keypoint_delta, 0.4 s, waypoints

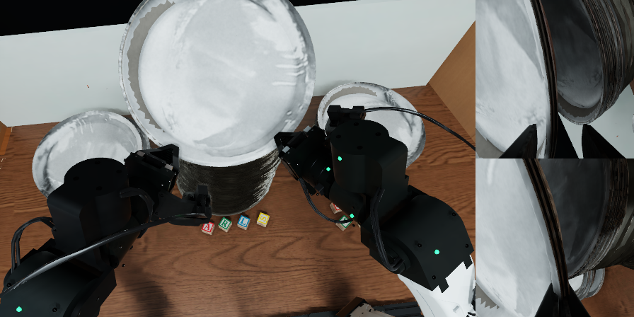R 63 425 258, -49 43 76, 48 86 -18, 4. L -120 422 225, 24 44 86, -37 87 -34, 31. Camera 912, -2 89 46, 100 2 0

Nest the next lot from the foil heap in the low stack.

R520497500502502500498494502 L477491450488505499483496507
